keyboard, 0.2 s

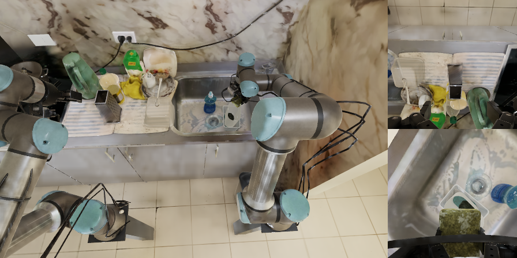R 258 946 745, 8 100 5, -60 1 80, 54. L -471 607 477, -2 88 48, -100 0 -5, 88. Camera 1257, -1 86 50, 100 1 0

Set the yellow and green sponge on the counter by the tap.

R> d47 f14 w20 e8 l1 x40
